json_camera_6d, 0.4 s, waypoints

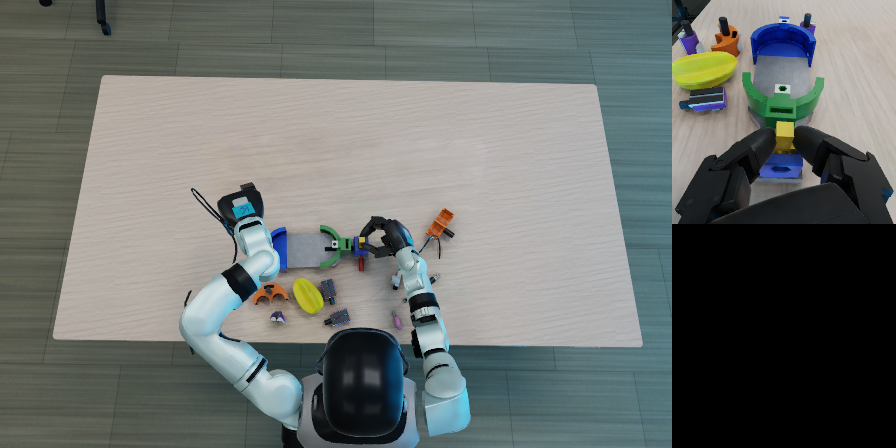R 70 42 1157, -88 17 44, -6 -97 25, 13, tips -10 73 124, -9 93 122, -47 42 56. L -178 -5 987, -2 31 95, -16 -94 30, 94, tips 19 25 124, 20 136 130, 46 40 54. Camera 1200, 1 -30 -95
{"right": {"position": [0.070, 0.042, 1.157], "rotation": [-0.468, -0.193, -0.862, -0.060, -0.966, 0.250], "gripper": 0.013, "thumb": [-0.010, 0.073, 0.124], "index": [-0.009, 0.093, 0.122], "middle": [-0.047, 0.042, 0.056]}, "left": {"position": [-0.178, -0.005, 0.987], "rotation": [-0.988, 0.142, -0.065, -0.155, -0.940, 0.302], "gripper": 0.094, "thumb": [0.019, 0.025, 0.124], "index": [0.020, 0.136, 0.130], "middle": [0.046, 0.040, 0.054]}}

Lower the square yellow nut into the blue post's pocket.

{"right": {"position": [0.070, 0.045, 1.156], "rotation": [-0.470, -0.180, -0.864, -0.006, -0.978, 0.207], "gripper": 0.000, "thumb": [-0.010, 0.073, 0.124], "index": [-0.009, 0.093, 0.122], "middle": [-0.047, 0.042, 0.056]}, "left": {"position": [-0.178, -0.005, 0.987], "rotation": [-0.988, 0.143, -0.065, -0.156, -0.940, 0.302], "gripper": 0.094, "thumb": [0.019, 0.025, 0.124], "index": [0.020, 0.136, 0.130], "middle": [0.046, 0.040, 0.054]}}
